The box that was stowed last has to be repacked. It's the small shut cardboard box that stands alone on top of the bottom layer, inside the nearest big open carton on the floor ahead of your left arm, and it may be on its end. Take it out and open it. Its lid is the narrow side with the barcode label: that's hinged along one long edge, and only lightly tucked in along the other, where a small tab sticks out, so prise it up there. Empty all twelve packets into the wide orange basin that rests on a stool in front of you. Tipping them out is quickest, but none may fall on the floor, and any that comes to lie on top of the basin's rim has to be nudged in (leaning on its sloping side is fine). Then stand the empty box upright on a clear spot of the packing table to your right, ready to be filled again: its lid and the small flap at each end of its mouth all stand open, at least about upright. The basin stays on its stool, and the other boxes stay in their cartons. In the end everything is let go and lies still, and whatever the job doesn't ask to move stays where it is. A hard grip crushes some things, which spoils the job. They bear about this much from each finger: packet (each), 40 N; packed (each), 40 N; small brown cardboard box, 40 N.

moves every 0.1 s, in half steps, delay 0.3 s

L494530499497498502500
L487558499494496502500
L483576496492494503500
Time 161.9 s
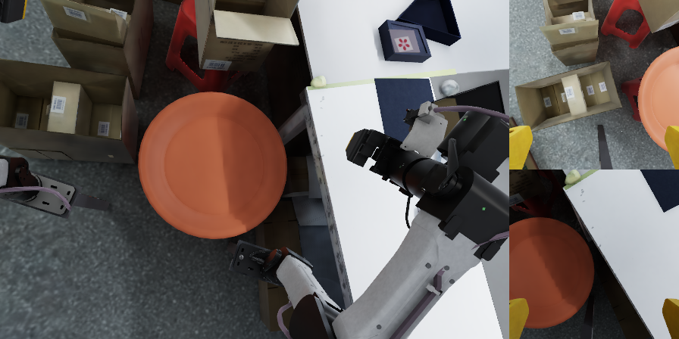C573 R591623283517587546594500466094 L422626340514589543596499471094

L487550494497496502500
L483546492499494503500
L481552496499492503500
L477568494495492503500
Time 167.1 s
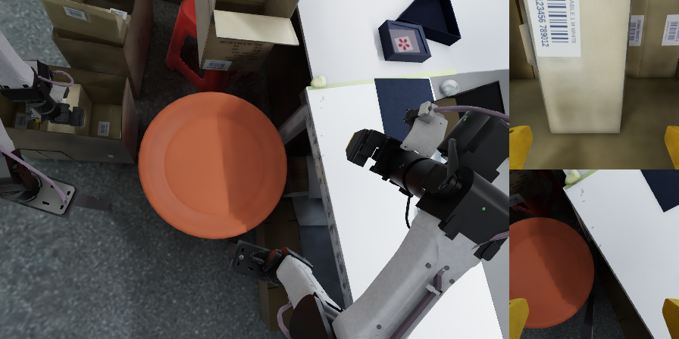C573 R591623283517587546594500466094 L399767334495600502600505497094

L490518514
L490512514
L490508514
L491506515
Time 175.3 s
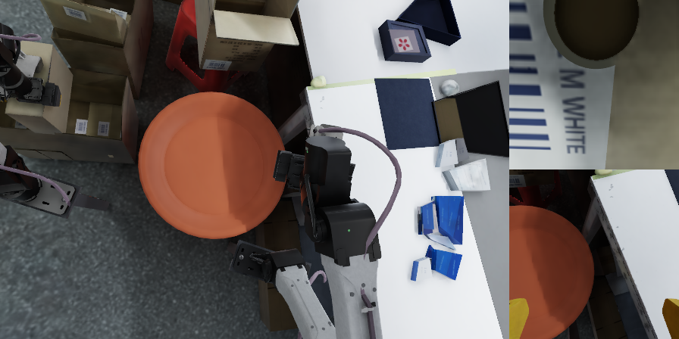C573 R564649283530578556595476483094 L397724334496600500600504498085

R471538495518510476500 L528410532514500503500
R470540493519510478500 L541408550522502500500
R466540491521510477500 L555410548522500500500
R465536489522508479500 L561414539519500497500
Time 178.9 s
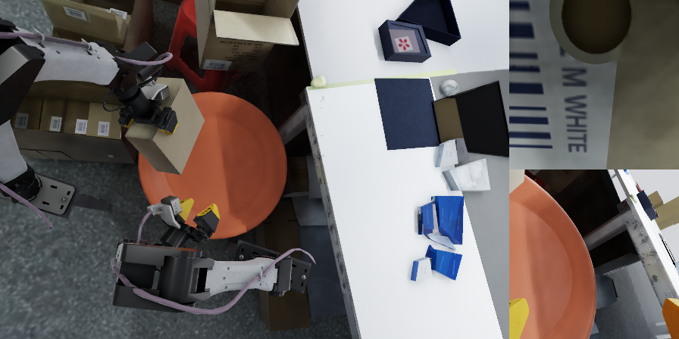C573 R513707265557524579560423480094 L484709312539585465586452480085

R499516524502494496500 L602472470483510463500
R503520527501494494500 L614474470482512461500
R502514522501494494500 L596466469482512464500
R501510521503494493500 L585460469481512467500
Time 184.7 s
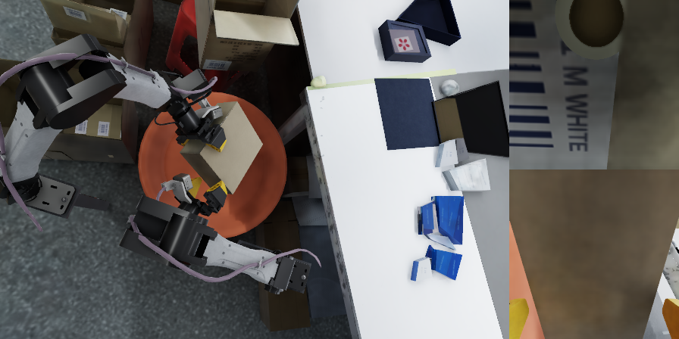C573 R520719282555522581560423480094 L517712302558562446563425482085

R488478526503494501500
R488476526503494498500
R488476522503494498500
R488476522503494498500
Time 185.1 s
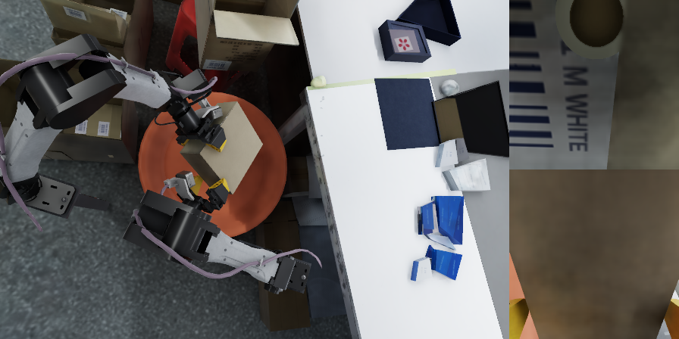C573 R521720284555523581561423480094 L517712302558562446563425482085

R487476525503494501500
R488476526503494501500
R490474525502494496500
R492476524501494494500
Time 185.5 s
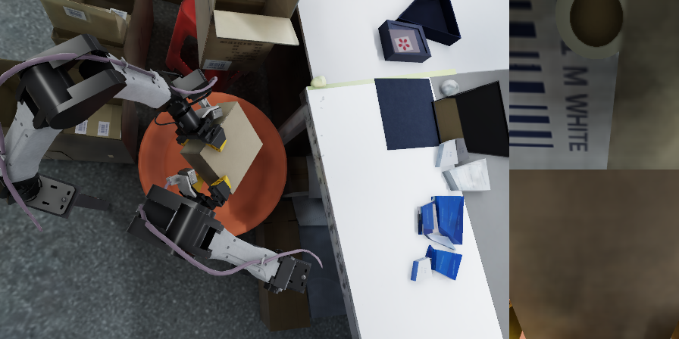C573 R522721286554523581561424480094 L517712302558562446563425482085

R492476524501494494500
R491474523501496494500
R491472523503496493500
R489476524505496497500
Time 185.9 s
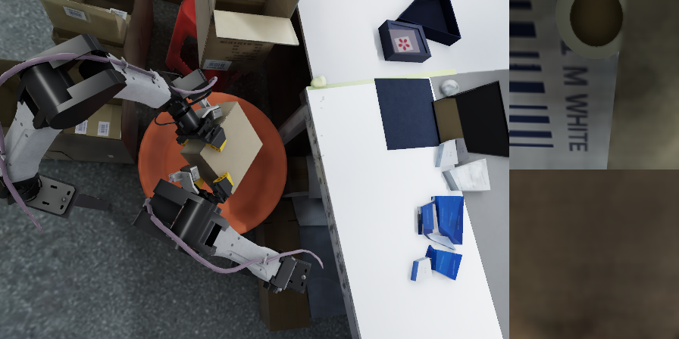C573 R524722288554524581562424481094 L517712302558562446564425482085

R492476524506496498500
R493474526505496497500
R495472525501496494500
R491470520500496493500
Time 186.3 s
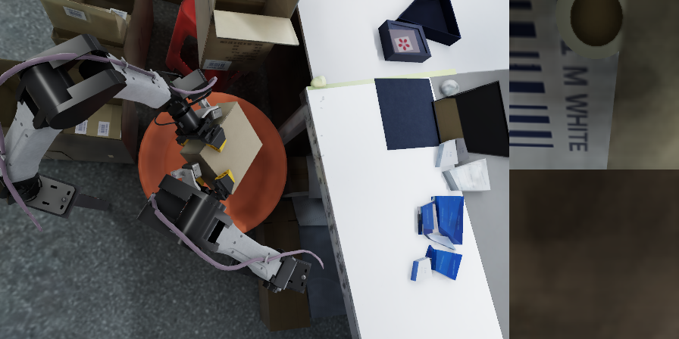C573 R525723291554524581562424481094 L517712302558562447564425482085

R488470515502496492500
R485472514
R485474514
R485474514507498503500
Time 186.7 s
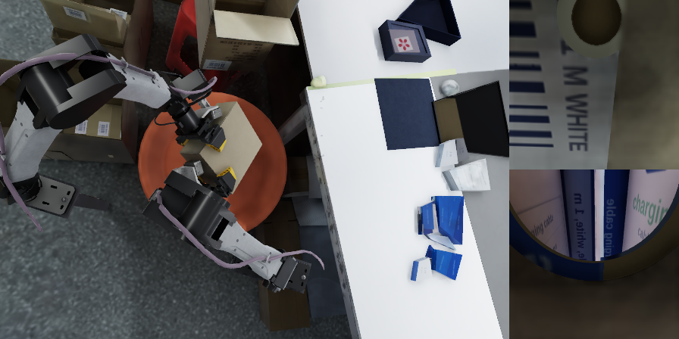C573 R526722292553524581560422483094 L517713302558562447564425482085

R485476514507498503500
R489478509
R493484504
R497492502
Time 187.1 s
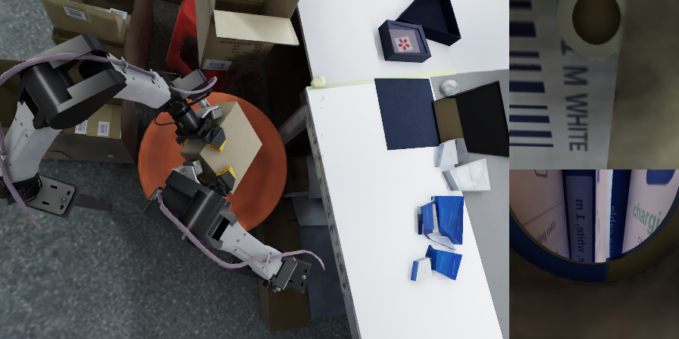C573 R525721293553523582561422483094 L517713302558562447564425482085

R497496499
hold
hold
hold
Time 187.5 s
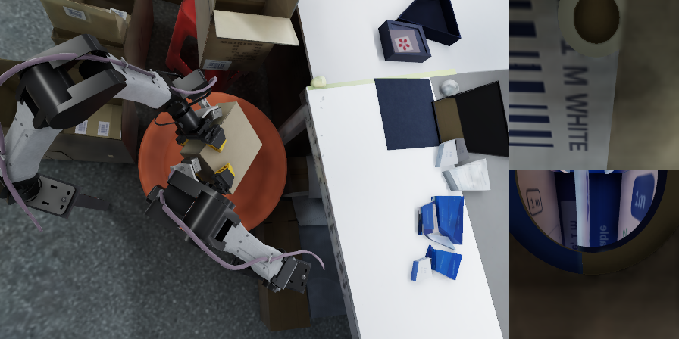C573 R524719294553522582560422482094 L517712301558562446564425482085

R499500498501500502494
R499500498501500502494
R498500501501500502488
R498500501501500502488
R500500500500500500488
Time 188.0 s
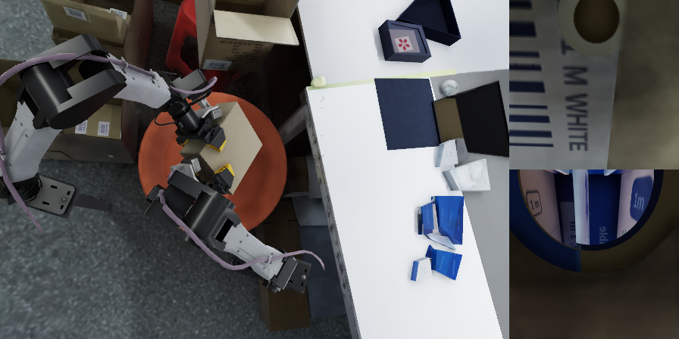C573 R524719294553522582560422482089 L517712301558562446564425482085

R500500500500500500494
R500500500500500500494
R500500500500500500494
R500500500500500500504
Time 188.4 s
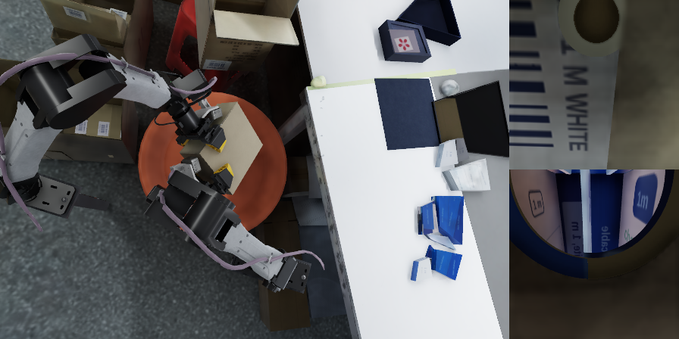C573 R524719294553522582560422482085 L517712301558561446563425482085

L499502503500500500514
L499502503500500500511
L499502503500500500507
R501492502 L500504504
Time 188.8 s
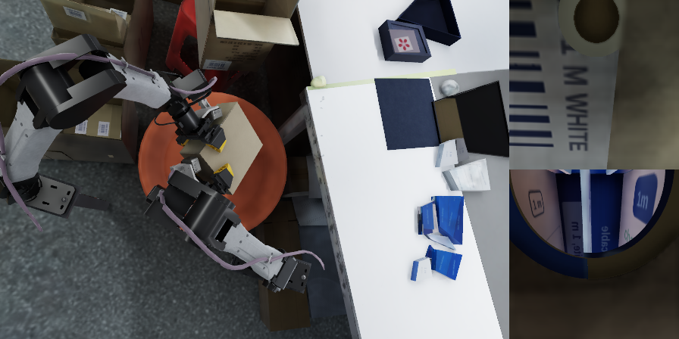C573 R524720294552523582561423483085 L517712301558561445563424483090

R501492502 L500504504
R501492502 L499504506
R499492503 L490494514
R499492503 L482486524
R499492503 L486486523
R499492503 L488482534506500498500
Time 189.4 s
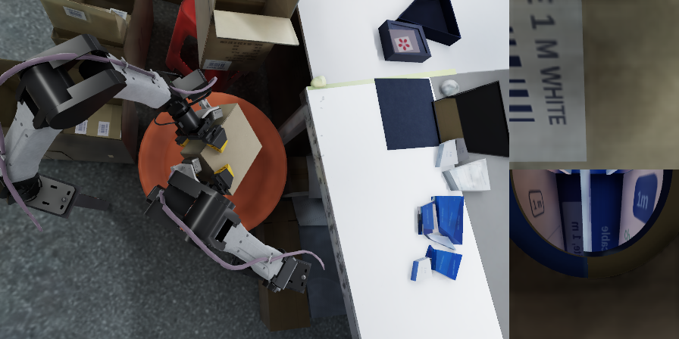C573 R524720293552524582561423484085 L517711300557560444563424483094

R499492503 L487484535
R499492503 L489482535506500498500
R499492503 L491486534506500498500
R498494501 L493488530506500498500
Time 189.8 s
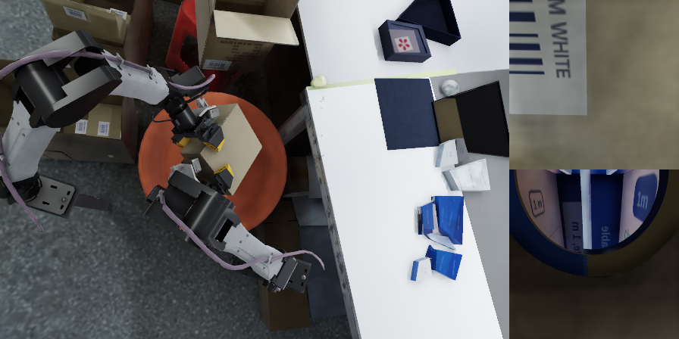C573 R524720293552524582561422484085 L514709301556560442563424483094

R498496501 L492488529506498498500
L492490529506498498500
L491490530506498498500
L493492526506498498500
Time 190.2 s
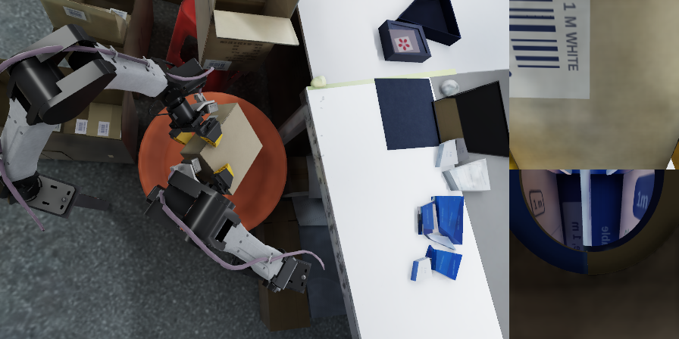C573 R524720294552523582560422483085 L513707304556559442563424483094

L495496522506498501500
L497498518
L497502518506498501500
L497502518506496501500
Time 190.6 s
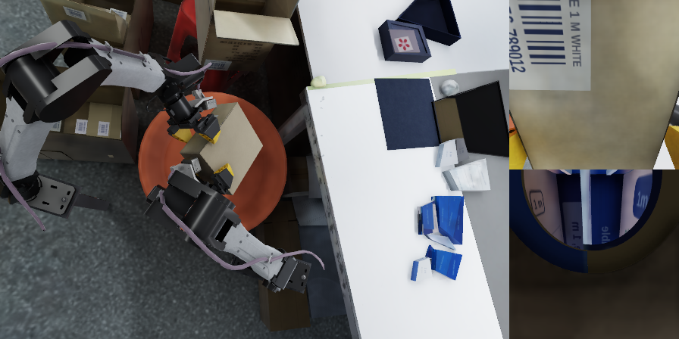C573 R524719294552522582560422482085 L512705305556559442562423482094

L497502518506496501500
L498502516
L498504511
L500504507
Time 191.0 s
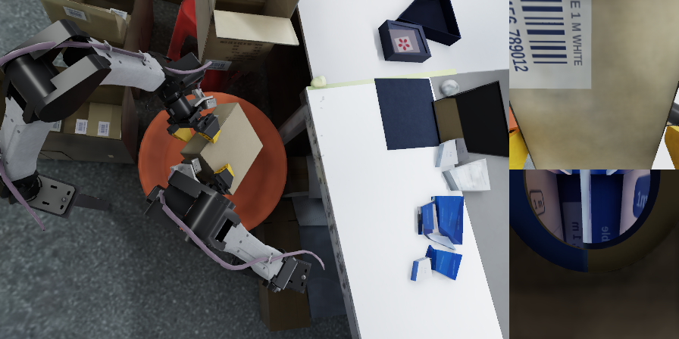C573 R524719294552522582561423482085 L512705306556559442562423482094

L498504504
L499504503
hold
hold
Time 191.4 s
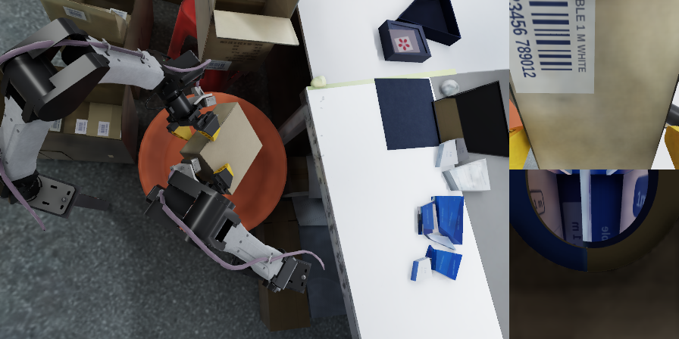C573 R524719294552522582561423482085 L511705307556560443562424482094

hold
hold
L498500501
L495498503
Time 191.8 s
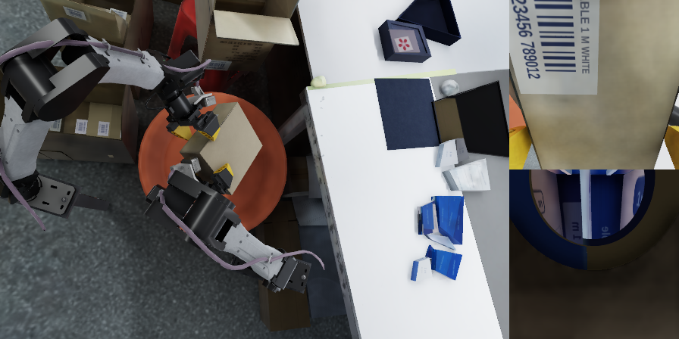C573 R524719294552522582561423482085 L511705307556560444563424481094

L497498502
hold
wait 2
L499498498500502500495
L499498498500502500495
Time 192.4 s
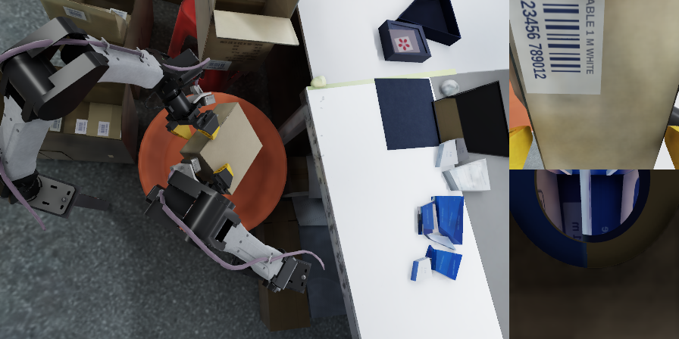C573 R524719294552522582561423482085 L511705308557560444563424482093

L502498499501502497491
L502500499501502497491
L502500499500500500491
L499500498500500500492
L500500500500500500495
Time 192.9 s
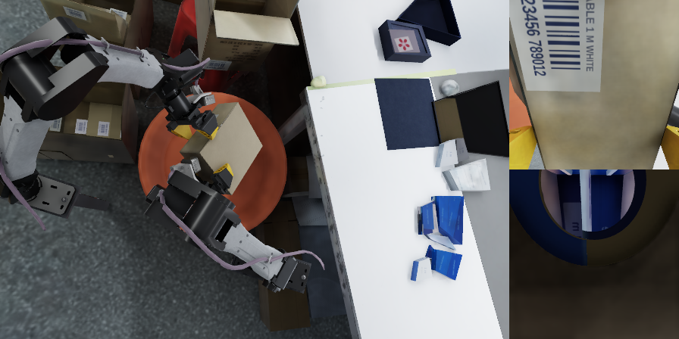C573 R524719294552522582561423482085 L511705308556560444563425482085

L499500498500500500495
R511494495492498488500 L497496502509504513506
R522486490484494475500 L492492505517508527500
R534480483475490461500 L491492513527510538500
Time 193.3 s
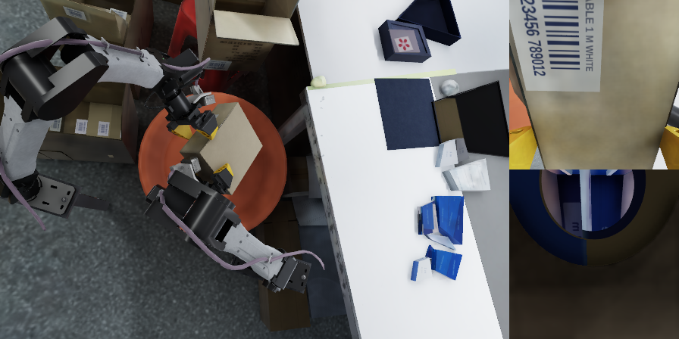C573 R524719294552522582561423482085 L511705308556560444563425482084

R547476477464488444500 L491496515534510542500
R556478473455486429500 L488504518540512548500
R558478475451484424500 L482512521545512552500
R549474483456486435500 L486506523541512550500
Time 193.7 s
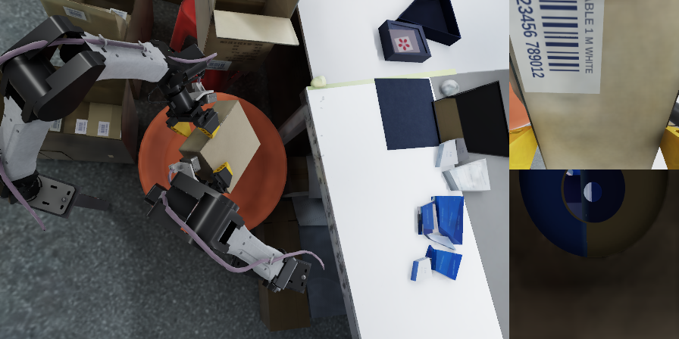C573 R524716294551521584562424482085 L510700309546568443570433476083

R543472486457488440500 L490506521539510549500
R531484489464492454500 L495514515526506533506
R528492489464492459500 L498524511521504532500
R524494489467490464500 L497524507516504532500
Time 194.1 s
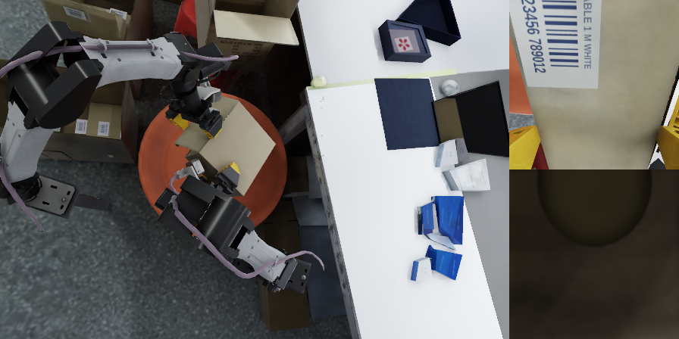C573 R531709291552519583533406501085 L508697311520589459581462456083

R526492488467490464500 L500522504516502532500
R522498490472492471500 L500524504513500525500
R518500491473494472500 L500524504512500523500
R516498492472494475500 L500522504512500523500
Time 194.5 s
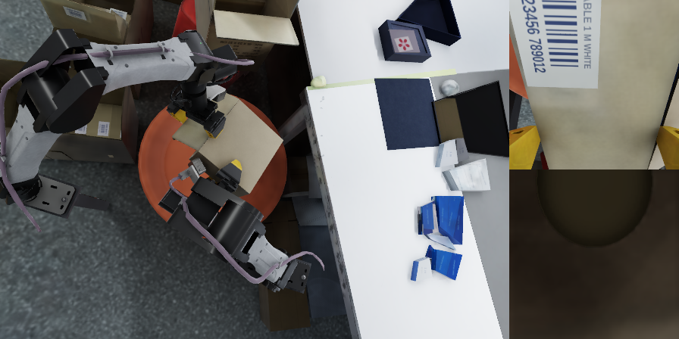C573 R533706291552519583519402510085 L508696312506594467583477449083

R516496492472492475500 L502520503513500525500
R518496491472492475500 L503520501513500525500
R518500491472492475500 L503524501512500523500
R513506491475494480500 L503528501509498518500
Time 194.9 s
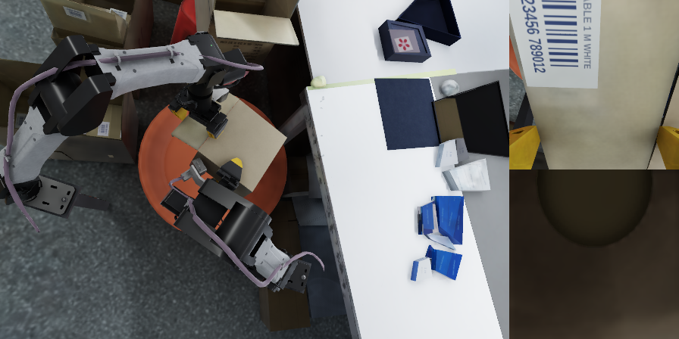C573 R535704291553519583510402516085 L507694313497596473583488446082

R512512492479494485500 L502528499506496513500
R507514493482496490500 L502528499504496509514
R509514492483496492500 L501528497503496508512
R507512493487496494500 L500530496503496508508
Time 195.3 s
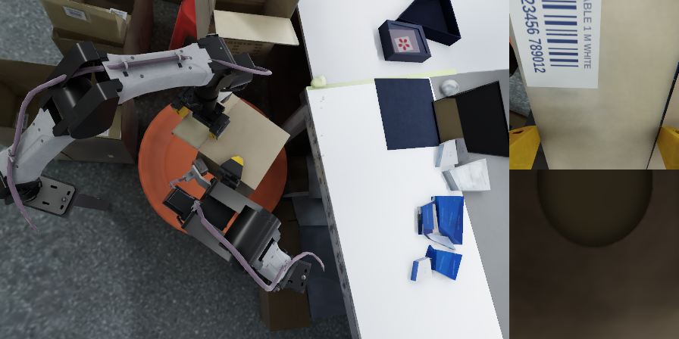C573 R536702291553519583503402520085 L508694314491597476583494444085

R507506496492498498500 L497530495501498509500
R507502496 L494526494499500510500
R503498498 L496518498
R503496501 L501506502
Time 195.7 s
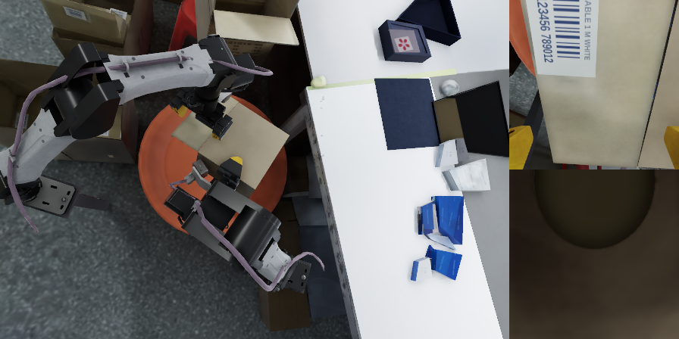C573 R536704290552523582499404527085 L508696313490597476584496446093

R501496502 L502496503
L503496501
hold
hold
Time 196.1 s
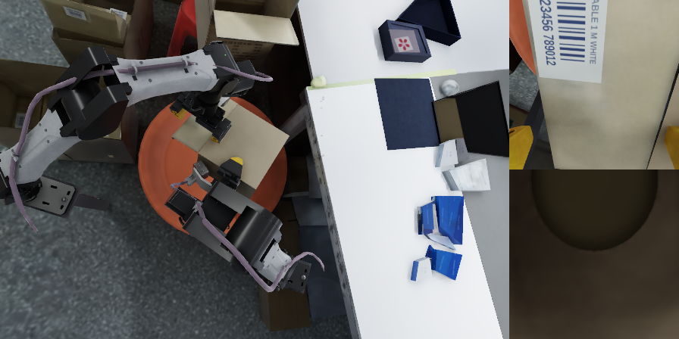C573 R536704290552524582499404528085 L508698313488596477584498446093

L489472502502502496500
L480446506503504493500
R500516500495502492500 L463430505507512486500
R500536500489502483500 L446416504513520475500
R491540508484500475500 L435416502517526468500
R482536516479498471500 L424426504519530466500
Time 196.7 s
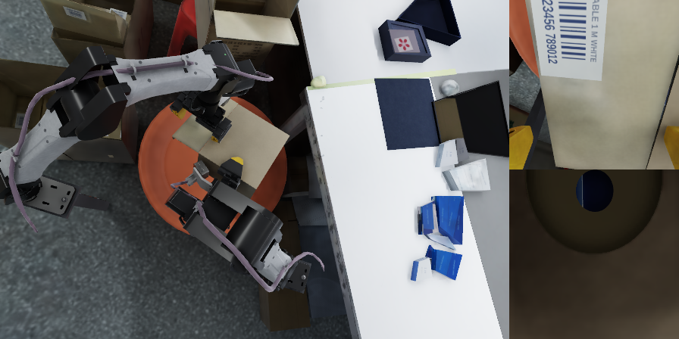C573 R537704289553524582498404529085 L506695312488597477583497445093

R476524522475494464500 L417438504520532468500
R472518527471490459500 L416446502520536468500
R473518525467486452500 L416448499520536468500
R475520523464486447500 L418448498520538468500
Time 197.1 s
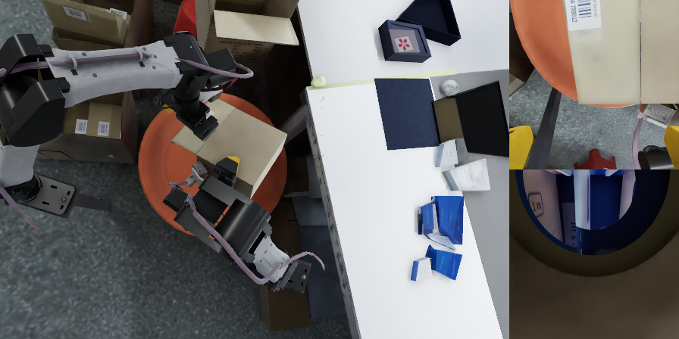C573 R535708291555524580486408538085 L497684312506599488574488434093

R471520526463486446500 L419450495520538468500
R471518528463486446500 L422454493519540466500
R466516529463486446500 L424456489518540465500
R465514527461486447500 L426456485518542465500
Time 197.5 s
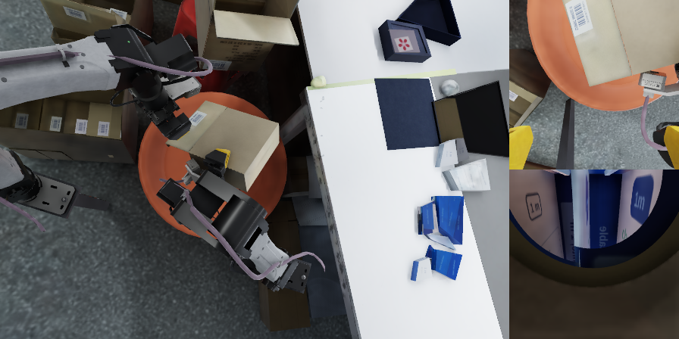C573 R531709295555524580465420548085 L486675313522598499560486421093

R462514529462486448500 L430458481518544465500
R460514530463486450500 L435458480518544462500
R460514530465486449500 L437460479518546462500
R461514528466486451500 L438458478517546460500
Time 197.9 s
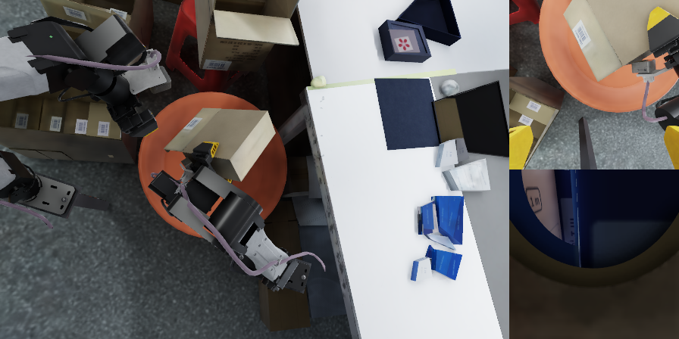C573 R525709301556524579443442558085 L472666313541591505542486410093

R471508521471488459500 L439460472517548460500
R478502514477490467500 L444460469521550458500
R490490506483494478500 L451458468522552457500
R494478502487496487500 L456456469526552455500
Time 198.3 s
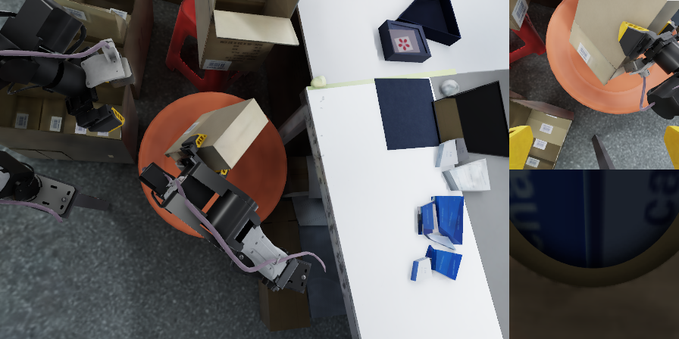C573 R520708304556523580429463560085 L460659313557582506526488404093

R499458498490498499500 L473460477526546459500
R503438498493498504500 L488458489528538463500
R511430495492498505500 L502466496524528470500
R515434490489498502500 L507472500521518477500
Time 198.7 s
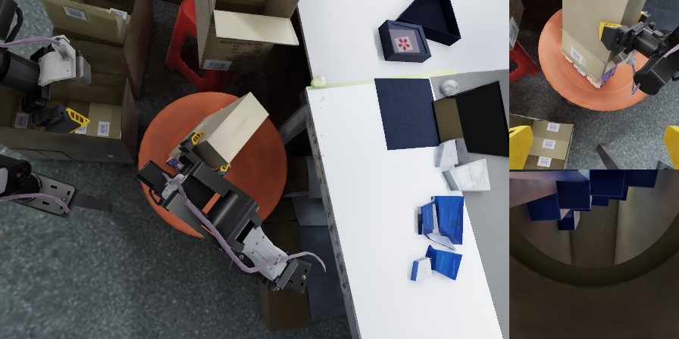C573 R520703305557520579426472561085 L450655310568574499510489401093

R512468490486496500500 L509478499514510481500
R514476489485496503500 L508480497507506486500
R519474485481496500500 L506482498504502488500
R514486489481496500500 L506484498502502489500
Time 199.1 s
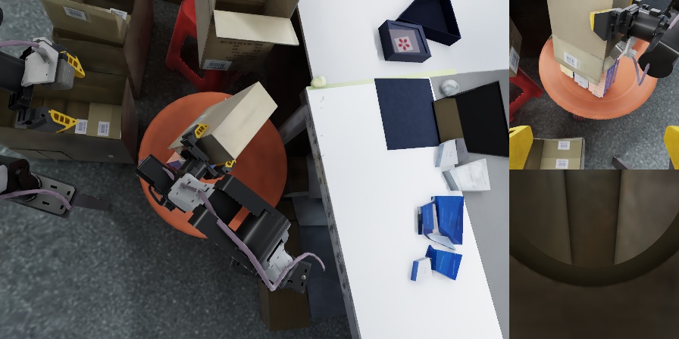C573 R523685304557517580427466559085 L450653310573568497498497400093

R516492485488498510500 L504486500503500491500
R527504475491500515500 L503490498503500493500
R541510464498502527500 L502494499
R545514459509506540500
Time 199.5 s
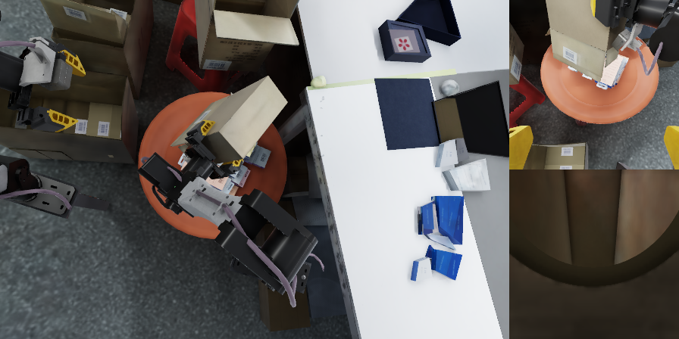C573 R525677303557517580427465559085 L451651310576565497497498400093

R548520457513508546500
R548524457515508550500
R550522456516510551500
R550522456516510551500
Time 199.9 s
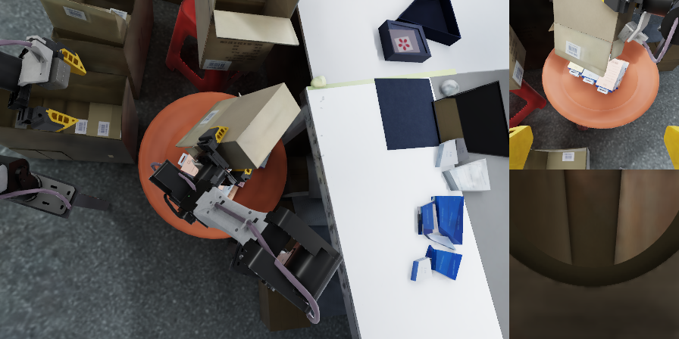C573 R535673296558517580436449557085 L451651309577564497497499400093

R544522465519510552500
R538522471520512554500
R532522479518514550500
R528520484520514549500
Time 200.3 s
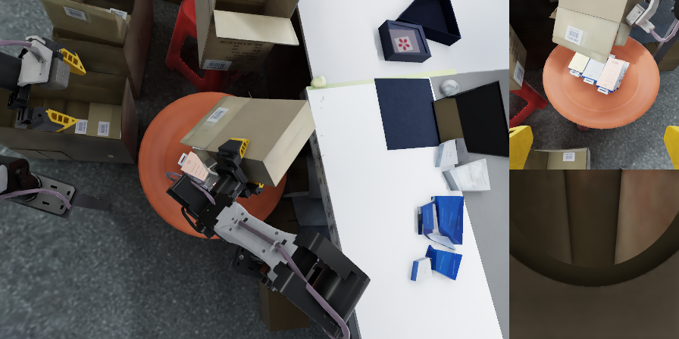C573 R543671290559517579450430551085 L451650309577564497497500400093

R526520488521514551500
R527520490520514549500
R525520491519514547500
R525520491518514546500
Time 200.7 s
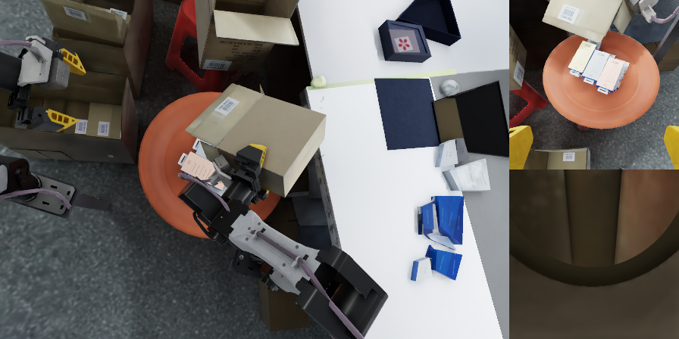C573 R550668287562516577475411539085 L451650309577564497497500400093

R525520491518514546500
R525520491519514547500
R530522495521516544500
R536524496522518541500
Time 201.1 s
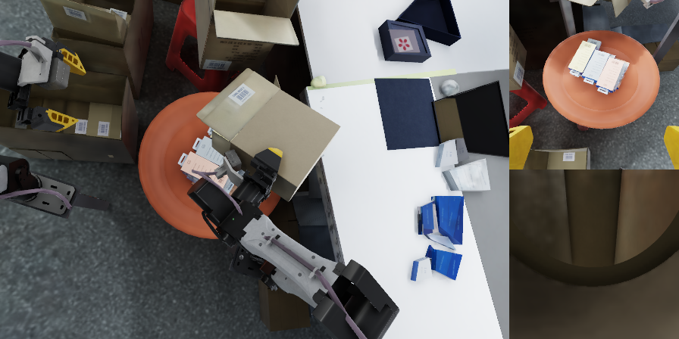C573 R555665286565516574494404526085 L451650309577564497497500400093

R542526502521522536500
R545524504521522532500
R545524507521522529500
R547524506517520527500
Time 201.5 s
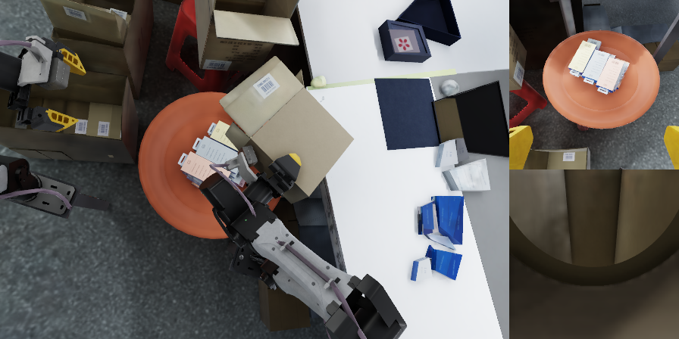C573 R562663285571515569514401506085 L451650309577564497497500400093

R545526507517520527500
R544526510517518527500
R542526513520518528500
R542526513520518528500
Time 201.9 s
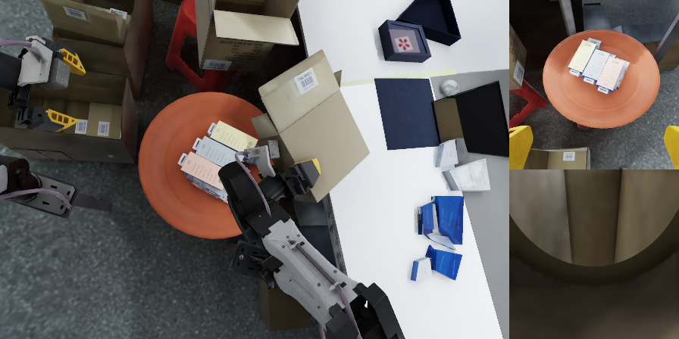C573 R573662285582511556527406479085 L451651309577564497497500400093

R541526516520516528500
R540526522524514530500
R543526527527514528500
R544528531529512527500
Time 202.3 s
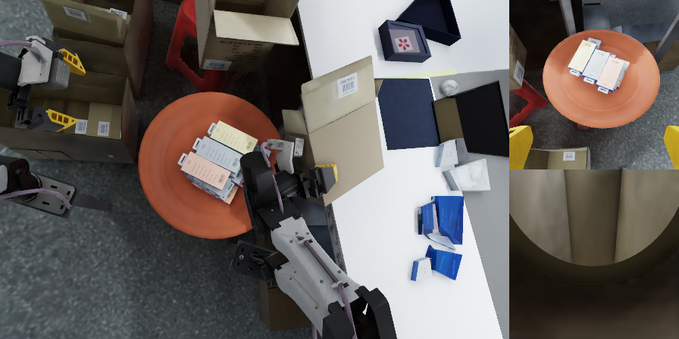C573 R584660284590510542529414457085 L451651309577564497497500400093

R549532535527510523500
R553536537526508519500
R554540539524506515500
R555546538516504514500
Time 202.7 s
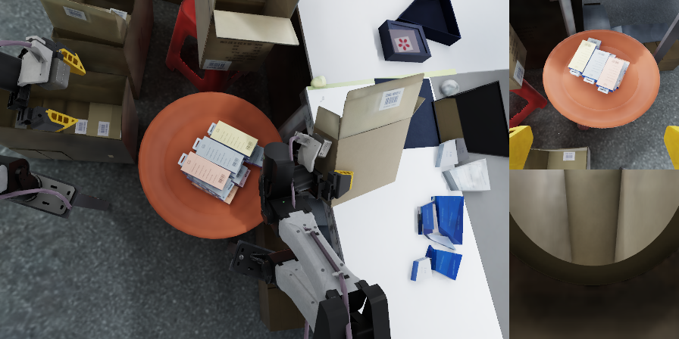C573 R593659284596508528525428435085 L451651309577564497497500400093

R556546540513502513500
R558538546520502513500
R560530556532502513500
R564522563541502512500
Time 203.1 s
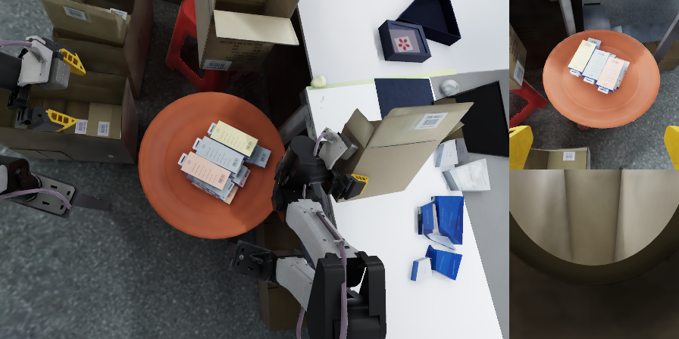C573 R605660283599506510512443419085 L451651309577564497497500400093

R571528562543502508500
R575534561545500507500
R579544561541498505500
R582548561542496502500
